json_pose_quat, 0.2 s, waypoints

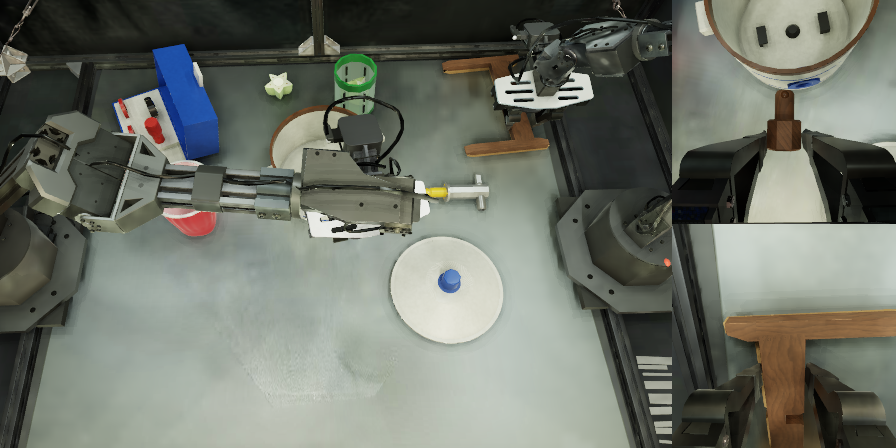R 242 -348 27, 21 2 -98, -5 100 1, 34. L 12 -40 116, 39 19 -90, 24 -97 -10, 26. Camera -317 -14 778, 44 -1 -90, -3 -100 0
{"right": {"position": [0.242, -0.348, 0.027], "rotation": [0.104, -0.022, 0.994, 0.006], "gripper": 0.034}, "left": {"position": [0.012, -0.040, 0.116], "rotation": [0.074, -0.969, -0.109, -0.207], "gripper": 0.026}}

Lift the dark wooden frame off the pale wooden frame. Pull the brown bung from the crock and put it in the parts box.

{"right": {"rotation": [0.105, -0.023, 0.994, 0.005], "gripper": 0.000}, "left": {"position": [0.015, -0.015, 0.181], "rotation": [0.080, -0.980, -0.043, -0.178], "gripper": 0.000}}
